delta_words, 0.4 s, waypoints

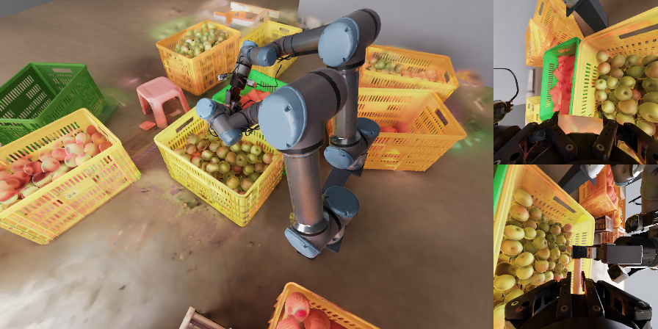R -87 722 876, -35 71 -61, -35 -70 -62, 23. L -42 744 839, 34 71 62, -34 71 -62, 82. Camera 1191, 0 80 60, 100 0 0

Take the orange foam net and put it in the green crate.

R left 1 down 3 near 2 tipaway 0 close 23 L right 0 close 40
